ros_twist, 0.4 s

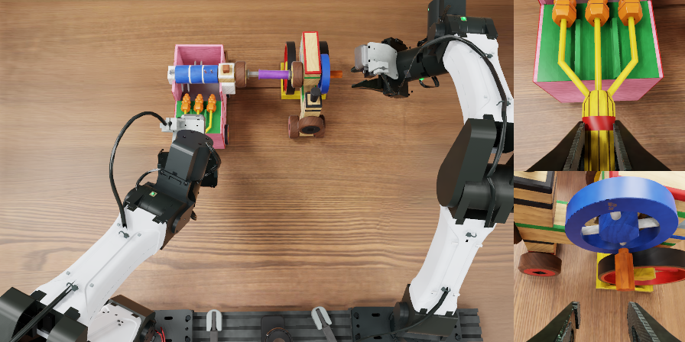R 468 -180 144, 17 72 -68, 97 0 25, 33. L 329 143 117, 70 -2 -71, -3 -100 0, 19. Camera 20 23 905, 32 0 -95, -2 -100 -1

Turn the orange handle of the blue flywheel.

right_twist: {linear: {x: 0.000, y: 0.000, z: 0.000}, angular: {x: 0.00, y: 0.00, z: 0.00}}
right_gripper: {position: 0.034}
left_twist: {linear: {x: 0.040, y: -0.001, z: 0.003}, angular: {x: 0.00, y: -0.01, z: 0.00}}
left_gripper: {position: 0.000}
